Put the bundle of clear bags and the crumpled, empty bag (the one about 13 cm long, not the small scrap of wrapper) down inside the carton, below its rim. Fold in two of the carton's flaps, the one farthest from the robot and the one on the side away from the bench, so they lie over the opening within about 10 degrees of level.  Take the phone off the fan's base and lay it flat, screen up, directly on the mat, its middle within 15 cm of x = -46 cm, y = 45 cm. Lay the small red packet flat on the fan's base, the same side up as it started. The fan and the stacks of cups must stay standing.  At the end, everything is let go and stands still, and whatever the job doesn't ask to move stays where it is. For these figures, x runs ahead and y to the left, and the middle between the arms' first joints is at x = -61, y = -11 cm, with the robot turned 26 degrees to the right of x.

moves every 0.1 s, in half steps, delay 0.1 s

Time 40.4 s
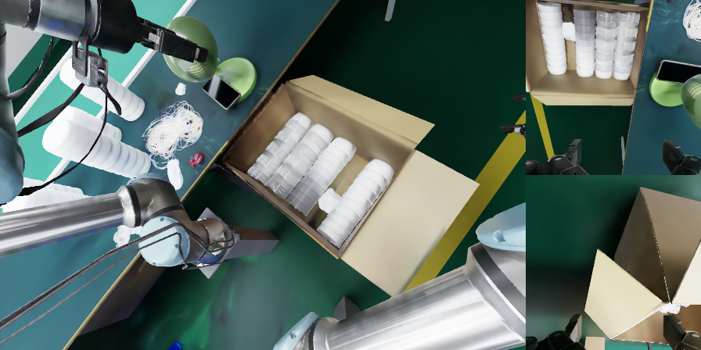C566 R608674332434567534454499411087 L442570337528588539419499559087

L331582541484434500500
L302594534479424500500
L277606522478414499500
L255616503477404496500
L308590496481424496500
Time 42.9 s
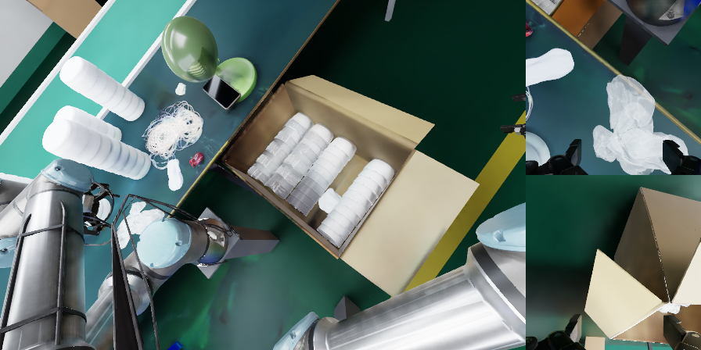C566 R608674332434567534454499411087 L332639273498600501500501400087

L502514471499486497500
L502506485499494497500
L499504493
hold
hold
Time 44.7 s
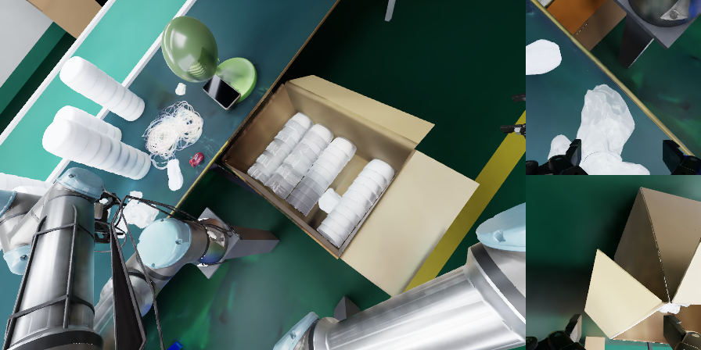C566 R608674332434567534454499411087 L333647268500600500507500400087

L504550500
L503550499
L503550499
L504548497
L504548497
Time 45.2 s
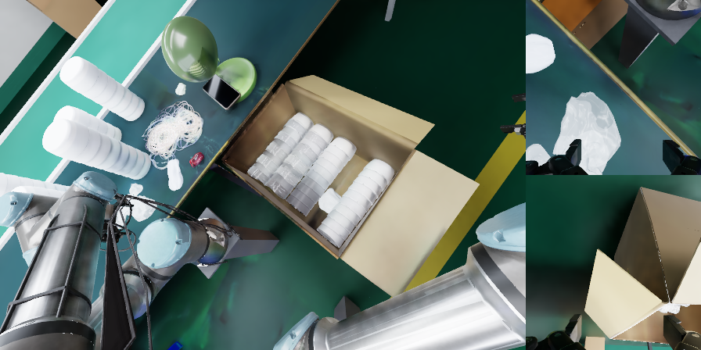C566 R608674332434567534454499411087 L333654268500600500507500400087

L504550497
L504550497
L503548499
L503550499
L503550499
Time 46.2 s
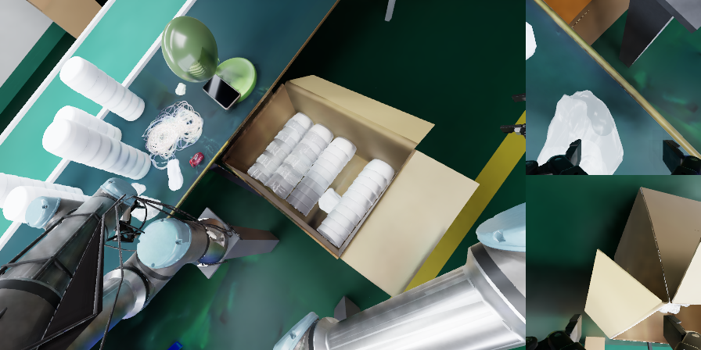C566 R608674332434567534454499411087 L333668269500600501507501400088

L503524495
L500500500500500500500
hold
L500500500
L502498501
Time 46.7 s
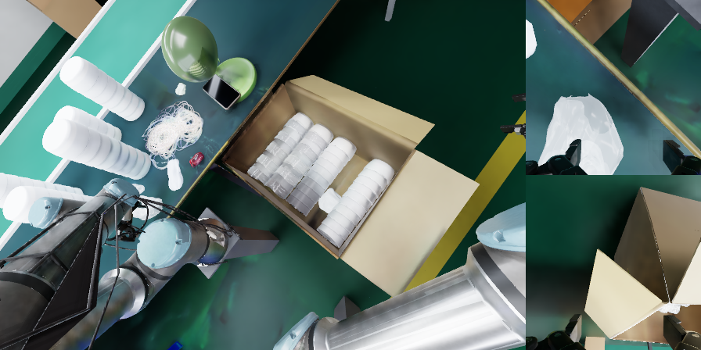C566 R608674332434567534454499411087 L333669269500600502507502400088

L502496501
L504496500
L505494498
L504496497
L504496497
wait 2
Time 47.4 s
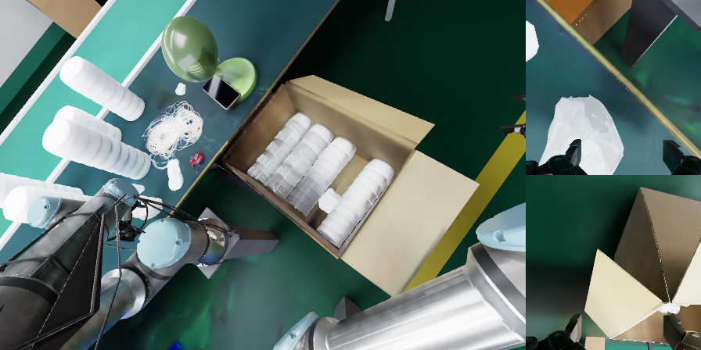C566 R608674332434567534454499411087 L333668269500600502507502400088

hold
hold
hold
L500486500
L500470500496500500500
L500442500
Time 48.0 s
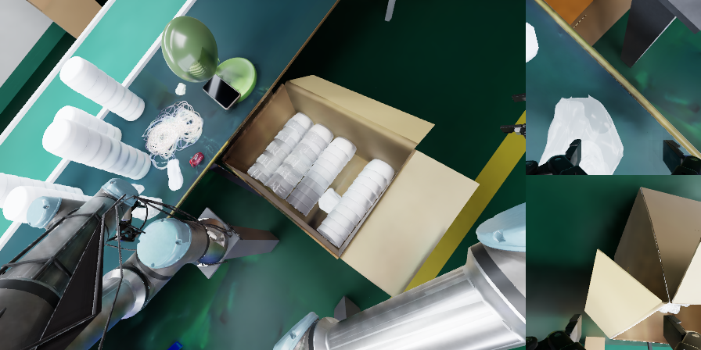C566 R608674332434567534454499411087 L334668269500600501507501400088

L499418502
L496390507498502499500
L494368515500506500500
L486372533500512500500
L479382550500518500500
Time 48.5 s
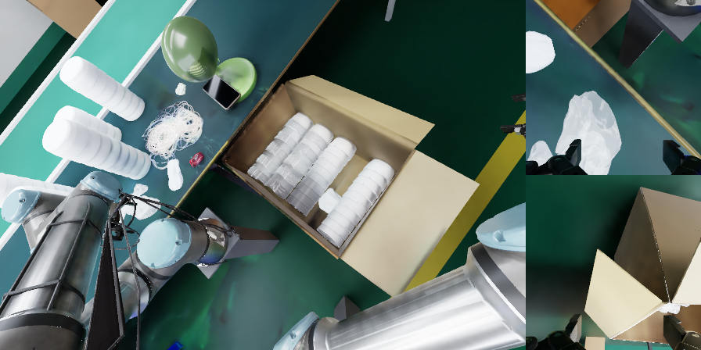C566 R608674332434567534454499411087 L333655270500600500506500400088

L480414548500516500500
L482444540500514500500
L486468529500510500500
L490484522500508500500
L491492516
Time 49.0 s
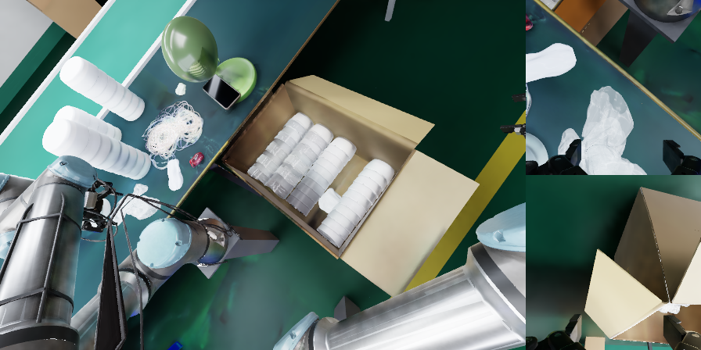C566 R608674332434567534454499411087 L331643276500600500499500400088

L492496514
L494498510
L494498510
L494498510502502501500
L494498510
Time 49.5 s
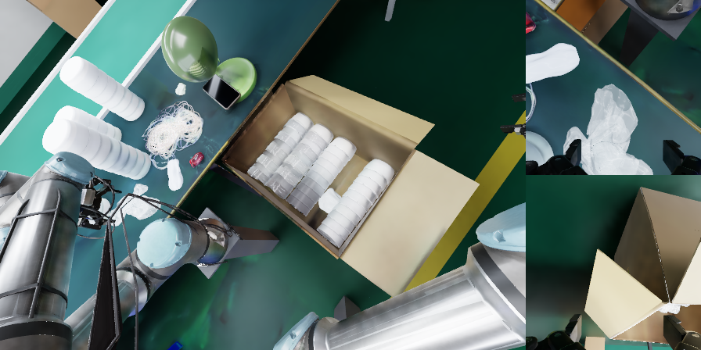C566 R608674332434567534454499411087 L330641278500600500497500400088

L495498509500504500500
L495498509
L497498510
L497498510
L497500510500504500500
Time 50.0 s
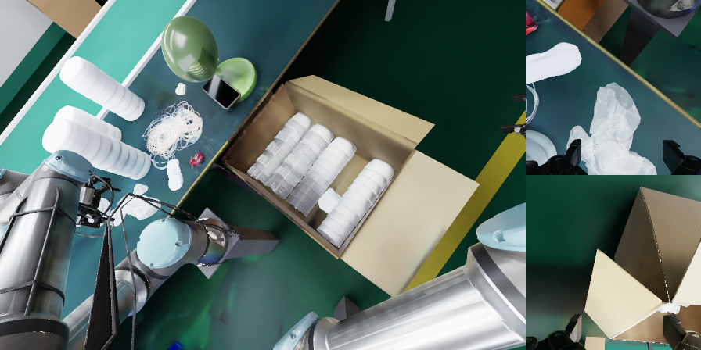C566 R608674332434567534454499411087 L329641279500600500495500400088

L495500509
L496500507
L496500507
L497500505
L498500503
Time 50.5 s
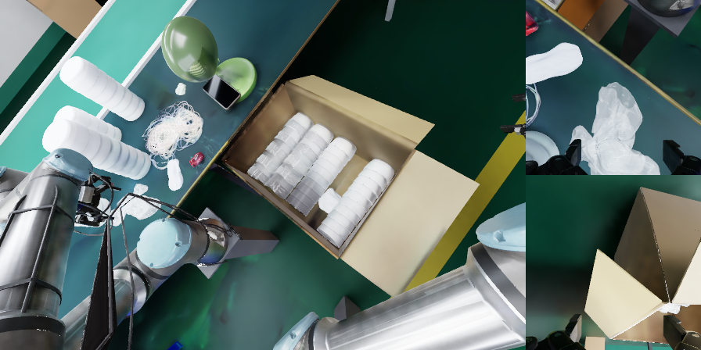C566 R608674332434567534454499411087 L329641280500600500494500400088

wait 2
L495512504500512500500
L493522505500524500500
L493524505500526500500
L495534504500528500500
L496540503500526500500
L496544503500524500500
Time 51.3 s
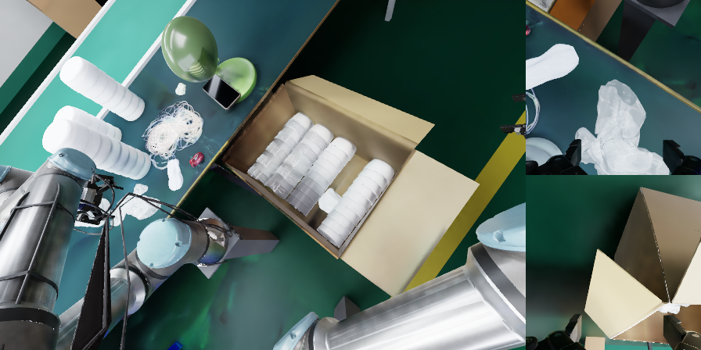C566 R608674332434567534454499411087 L328643282500600500483500401088

L497540501500520500500
L498542499500514500500
L499544497500510500500
L499546497
L500542496
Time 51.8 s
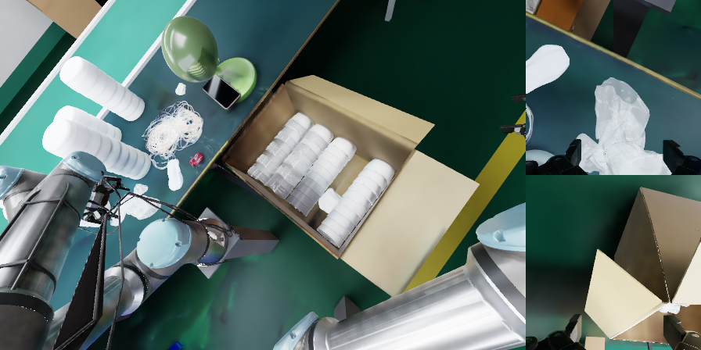C566 R608674332434567534454499411087 L327649282500600500474500403088

L502542497
L502544497
L502546497
L502540497
L502542497
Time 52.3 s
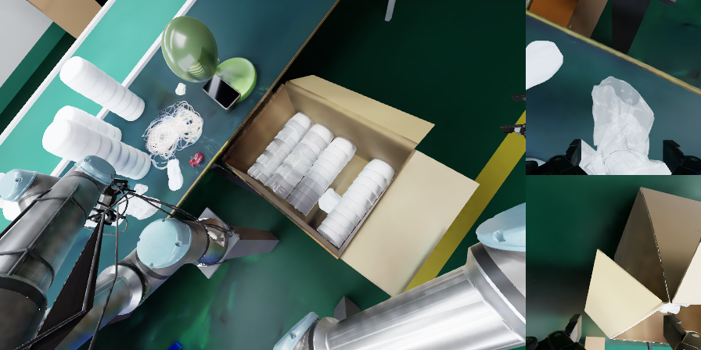C566 R608674332434567534454499411087 L327656282500600500473500404088

L502544497
L502548497
L502542497
L502542497
L502544497
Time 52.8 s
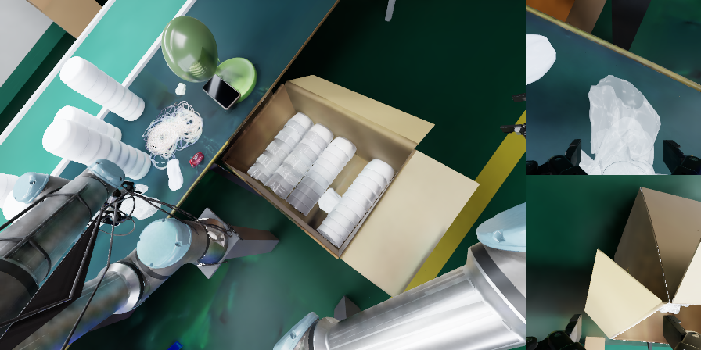C566 R608674332434567534454499411087 L327661282500600500473500404088

L501546498
L501540498
L502536497
L502532497
L502524497
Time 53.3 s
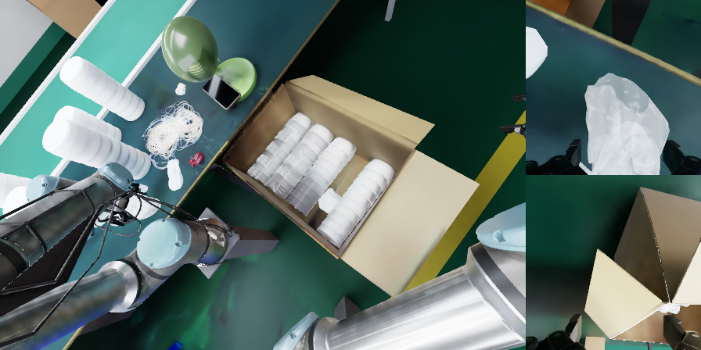C566 R608674332434567534454499411087 L327668282500600500473500404088

L502520497
L502512497498500499460
L502508497498500499460
L502504497498500499460
L502502497
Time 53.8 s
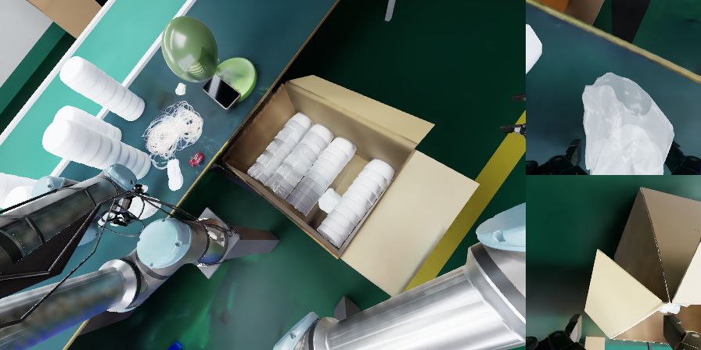C566 R608674332434567534454499411087 L327670282500600500473500404083

L501502498500500500460
L501500498500500500460
L501500498500500500460
L501500498500500500460
L501484498500500500460
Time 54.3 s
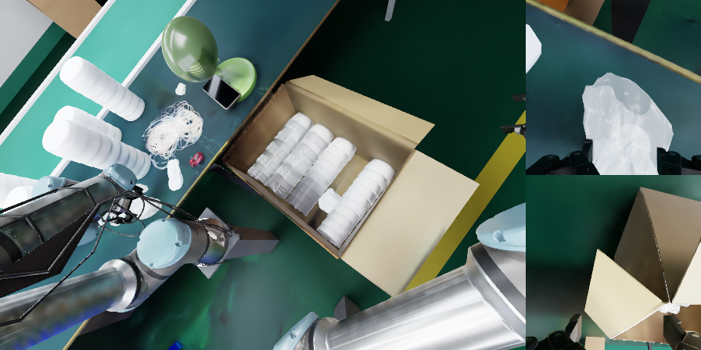C566 R608674332434567534454499411087 L327671282500600500473500404063

L501470498
L514446499
L524426502501502498490
L557412504499504497490
L587402505499508497490
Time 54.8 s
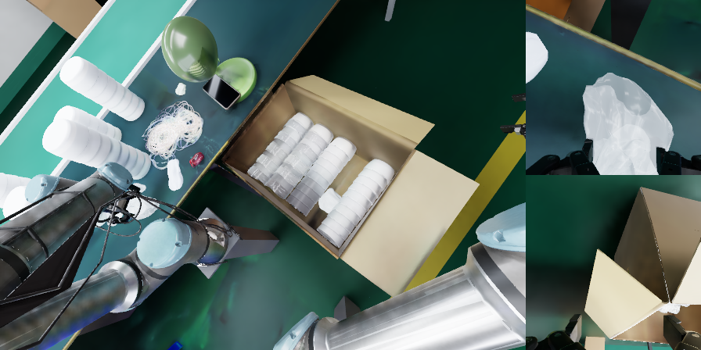C566 R608674332434567534454499411087 L329665282500600500472500404063

L614396509500510496490
L629392510498512495490
L639390513498512495490
L643388515498512495490
L644388516498514495490
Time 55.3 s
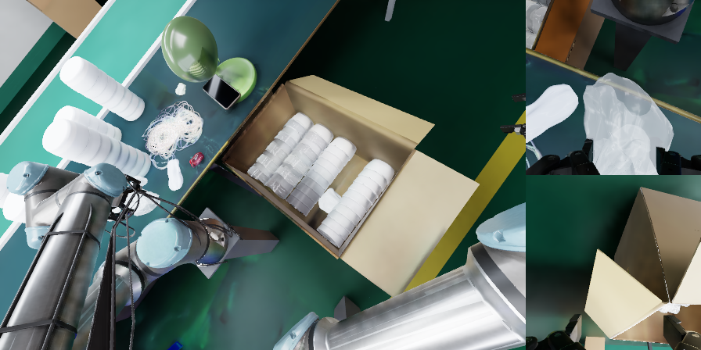C566 R608674332434567534454499411087 L345650284502600499468500405063

L643386518498514495490
L643386523499514497490
L642384524499514497490
L639384530499514497490
L637384533499514497490
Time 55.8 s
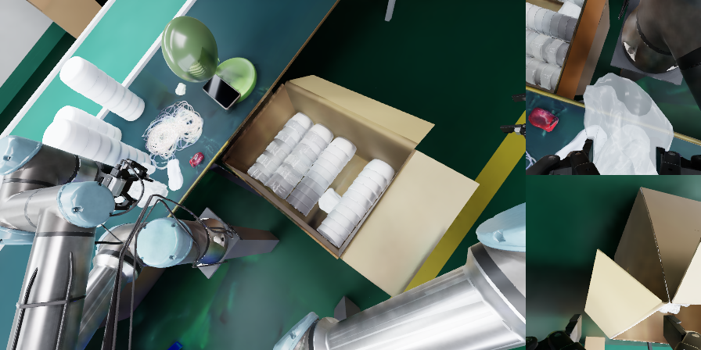C566 R608674332434567534454499411087 L364635287504600498461500408062

L635384537497514496490
L635382541497514496490
L632382546497514496490
L632382551499514497490
L622390552499514497490
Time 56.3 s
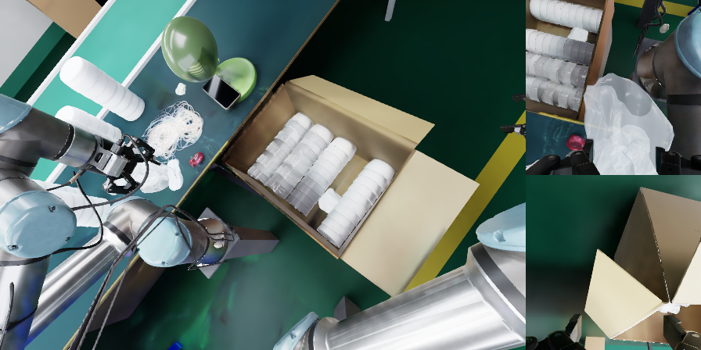C566 R608674332434567534454499411087 L387616294506600497454500411062

L613398552499512497490
L596414546499510497490
L581426540499510497490
L555448528498506499490
L536466518
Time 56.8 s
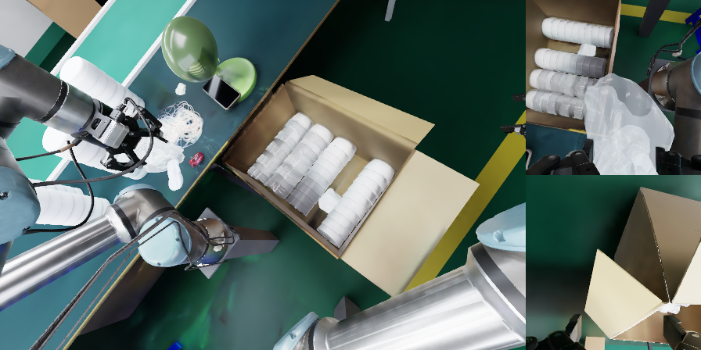C566 R608674332434567534454499411087 L402602301507600496449500414062

L520480509
L510490503
L504494500
hold
hold
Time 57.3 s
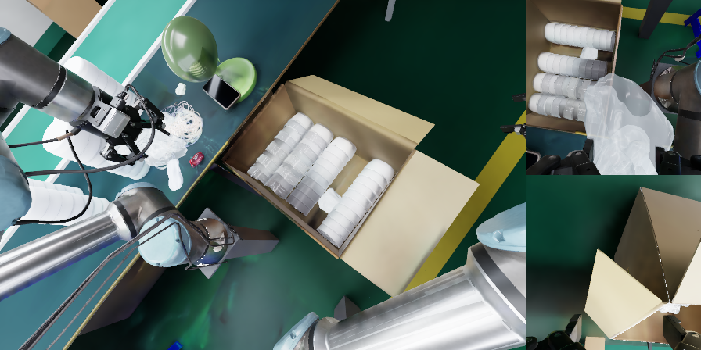C566 R608674332434567534454499411087 L406598304507600495448500415062

L503502502
L511508513502504501490
L526516528502506501490
L544528548503510499490
L562546565502514501490
L582562582502518501490
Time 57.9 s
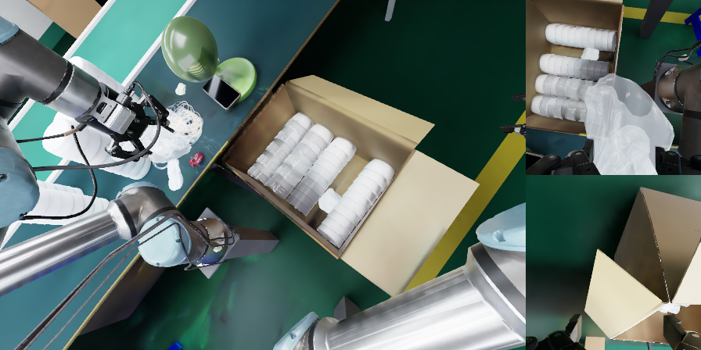C566 R608674332434567534454499411087 L409599307507600496446500416062

L599580594502524501490
L613600604502528501490
L625620609503530502490
L633642611503534502490
L638664606503536502490
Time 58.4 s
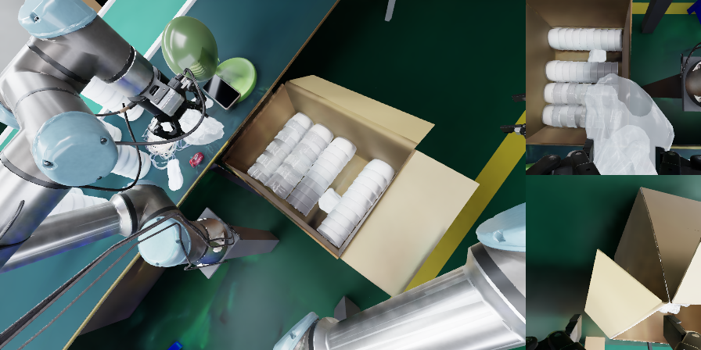C566 R608674332434567534454499411087 L424611321506600496436500423062

L637684599503538502490
L634704588503540502490
L626720575503542502490
L593674552503532502490
L583684537503532502490
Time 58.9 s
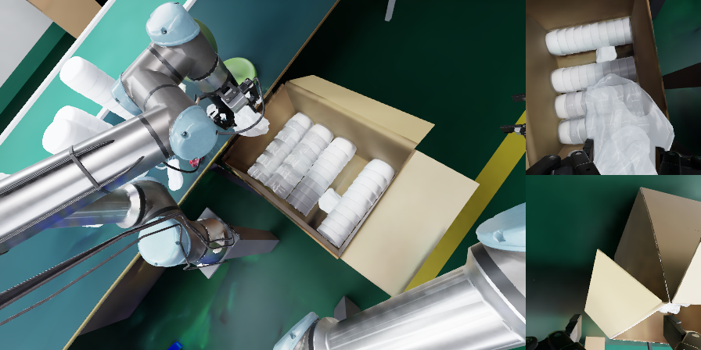C566 R608674332434567534454499411087 L444635335504600496423501436062

L573692525503534502490
L569714516503538502490
L563732503503542502490
L547738490503542502490
L532736476503544502490
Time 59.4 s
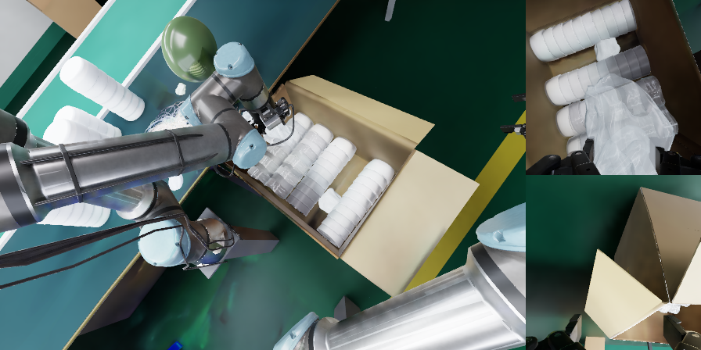C566 R608674332434567534454499411087 L457665340503600498413501451062

L516726463503542502490
L500712454503542502490
L486696447502540501490
L475678442502538501490
L466658442502534501490
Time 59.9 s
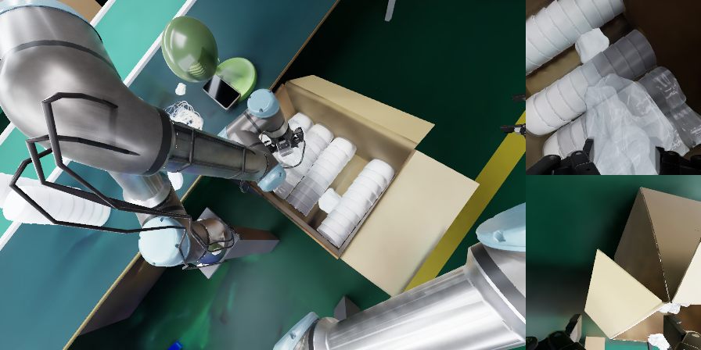C566 R608674332434567534454499411087 L461702335501600499404501473062

L459638443502532501490
L457618446503528502490
L457598451502526501490
L462578458502522501490
L467560465501516503490
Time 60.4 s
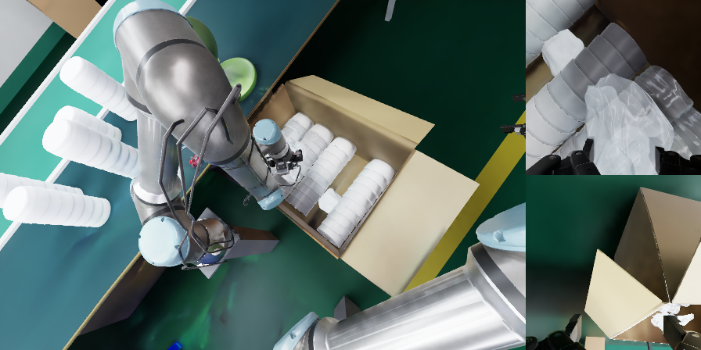C566 R608674332434567534454499411087 L456723327501600499401501489062

L475542475501512503490
L482526483502508501490
L487514490
L491506495
L495502497
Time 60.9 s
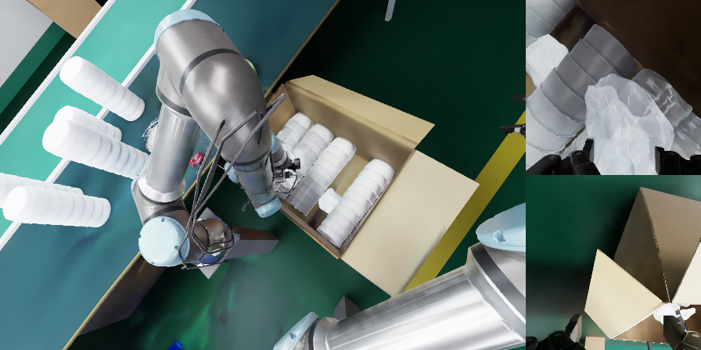C566 R608674332434567534454499411087 L453729323500600500400500496061

L496500500
L496500500
hold
hold
hold
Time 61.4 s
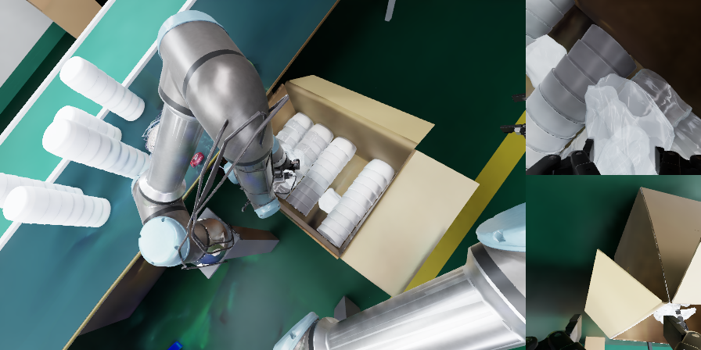C566 R608674332434567534454499411087 L452729323500600500400500496061

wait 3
L500512500
L502524501
L502532501
L504538500
L503544499
L503542499
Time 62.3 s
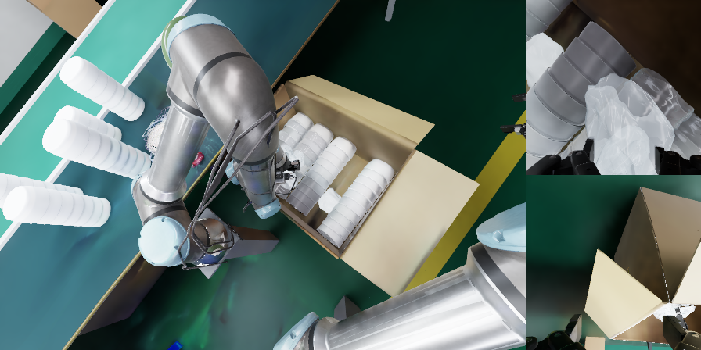C566 R608674332434567534454499411087 L452733323500600500400500496061

L503540499
L503534499
L503524499500500500527
L504516500500500500527
L503508502500500500527
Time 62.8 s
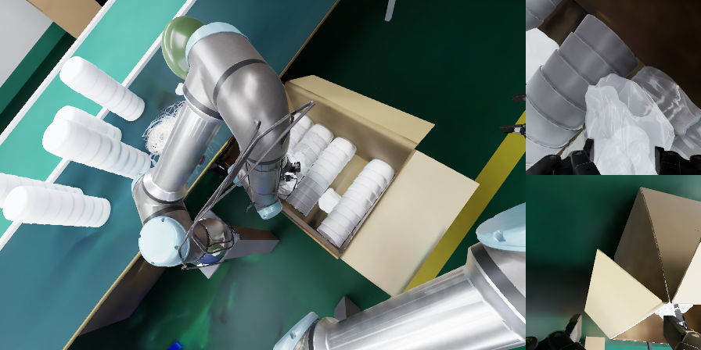C566 R608674332434567534454499411087 L452738323500600500400500496061

L503504502500500500527
L504502500500500500526
L503502499500500500512
hold
hold
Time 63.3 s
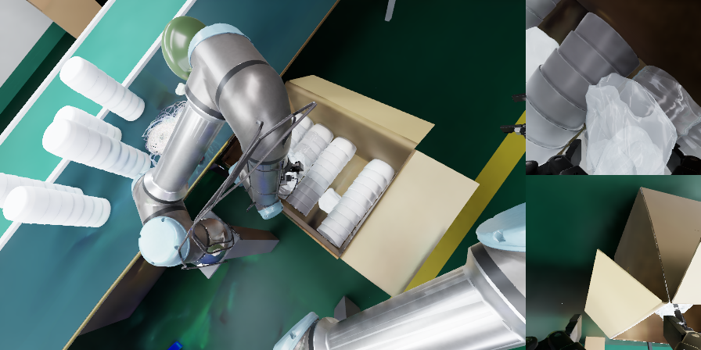C566 R608674332434567534454499411087 L452739323500600500400500496088

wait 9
L499482502
L499466502
L499434502
L499410502
L488382500498498499485
L478362502496496500485
L451352502493492501485
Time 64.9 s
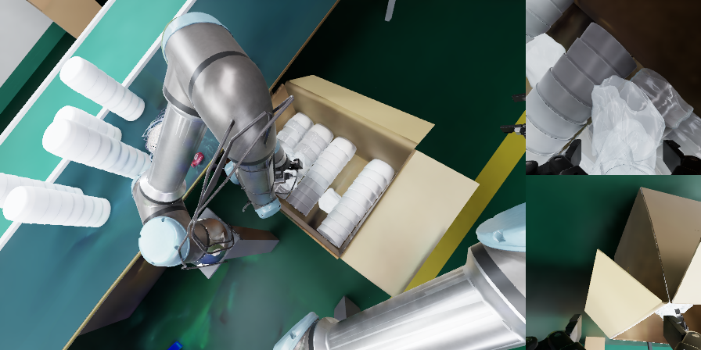C566 R608674332434567534454499411087 L452729323500600500400500496088

L428348501489488499490
L409348499488486500493
L397348495488486498500
L418384495489490499500
L417384493489490499500
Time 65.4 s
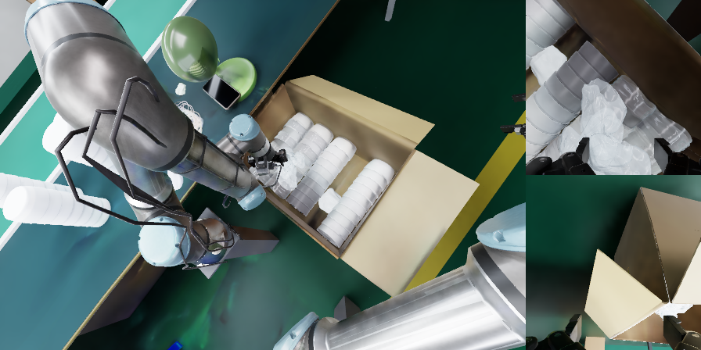C566 R608674332434567534454499411087 L442706323500600495400500490073

L415382489489490499500
L408368485489490499500
L401358481489490499500
L405360477492492498500
L409366474492492498500
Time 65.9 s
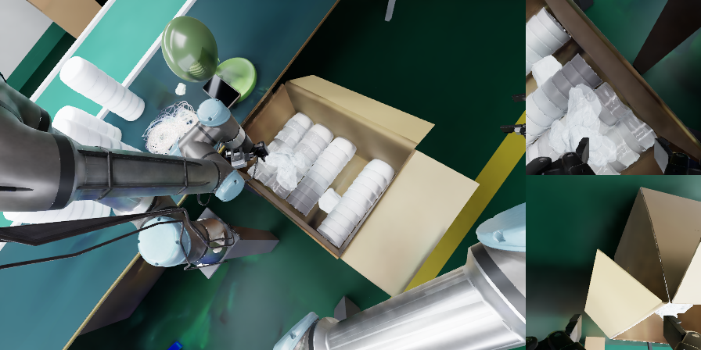C566 R608674332434567534454499411087 L429687322501599490401500485073

L421384477494494499500
L434398479494496499500
L453428485
L471452491
L484474496
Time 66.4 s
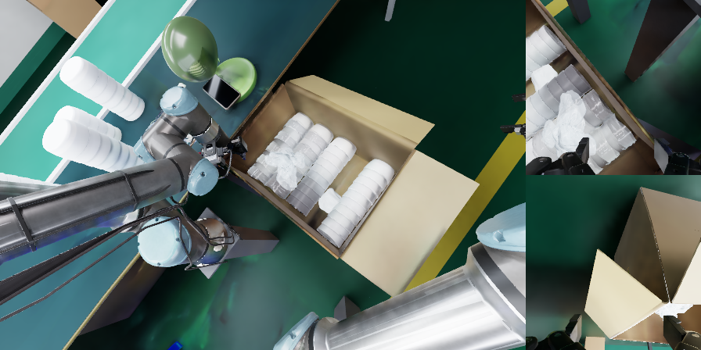C566 R608674332434567534454499411087 L418671319502599486402500482073

L492486498
L498492499
L500496500
hold
hold
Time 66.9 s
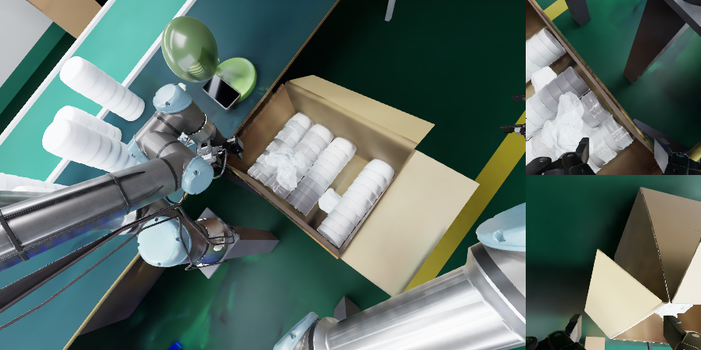C566 R608674332434567534454499411087 L416669318502599486402500482073

L491498504
L466492511503498499500
L428482517505496498500
L384472523510494499500
L340462521513492498500
L304454510516490500500
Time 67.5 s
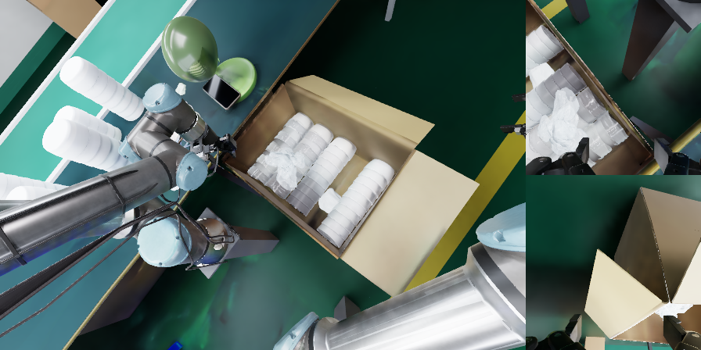C566 R608674332434567534454499411087 L409666320503599488402501481073

L280448492515490502500
L271446471516490504500
L277446449515490506500
L298450435512490507500
L330458431510492508500
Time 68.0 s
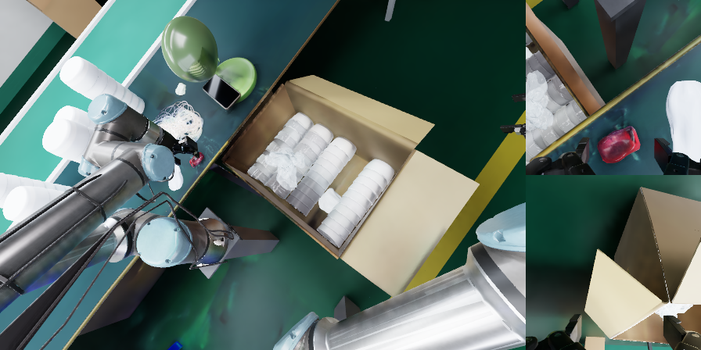C566 R608674332434567534454499411087 L377659319503600496403502476073

L373468441508494507500
L419480457504496505500
L453488474
L476496486
L488498493
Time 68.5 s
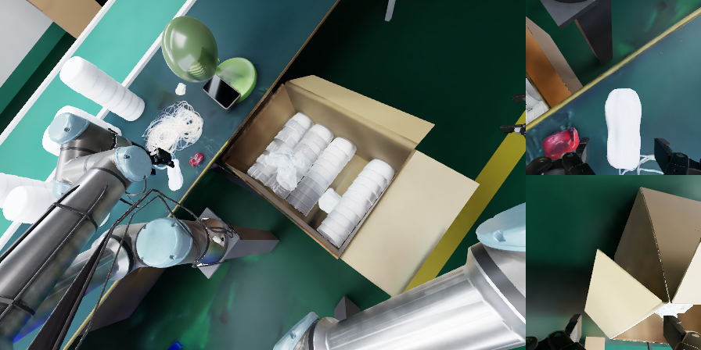C566 R608674332434567534454499411087 L359654311501600500404500473073

L495500497
hold
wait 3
L502514501
L502524501
L501536503
